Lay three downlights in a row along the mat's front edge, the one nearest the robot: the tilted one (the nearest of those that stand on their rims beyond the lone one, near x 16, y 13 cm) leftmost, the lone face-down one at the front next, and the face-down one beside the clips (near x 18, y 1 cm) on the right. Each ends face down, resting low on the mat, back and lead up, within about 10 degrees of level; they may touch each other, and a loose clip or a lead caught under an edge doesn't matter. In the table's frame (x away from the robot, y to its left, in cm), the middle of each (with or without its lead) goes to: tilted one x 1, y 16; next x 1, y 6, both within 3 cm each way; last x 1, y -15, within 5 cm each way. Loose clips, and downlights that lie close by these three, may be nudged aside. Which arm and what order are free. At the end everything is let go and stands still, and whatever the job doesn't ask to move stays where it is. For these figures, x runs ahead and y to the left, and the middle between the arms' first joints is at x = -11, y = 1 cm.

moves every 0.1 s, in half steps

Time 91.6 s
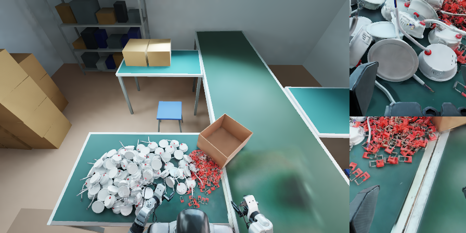C550 R580733299472561574594502534080e580730238 L487752320559543568578489439081e443734248

L551512481495500484500e502500498
L541506483497500486500e500500498
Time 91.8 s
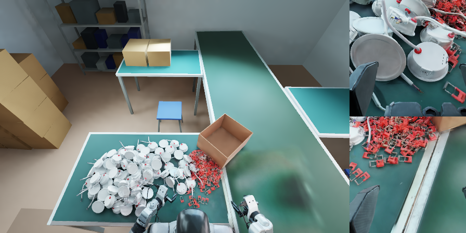C550 R580733299472561574594502534080e580730238 L491754318560542567578485439081e443734248

L533502486497500490500e500500498
L521498491500500494500e500500500
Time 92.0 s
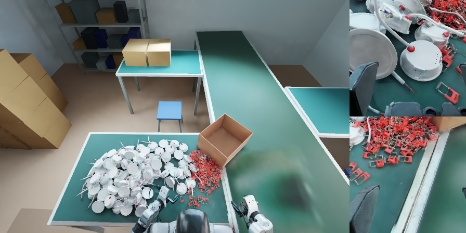C550 R580733299472561574594502534080e580730238 L493755317561543567578482440081e443734248

L514492495e500500500
L510486499504502496500
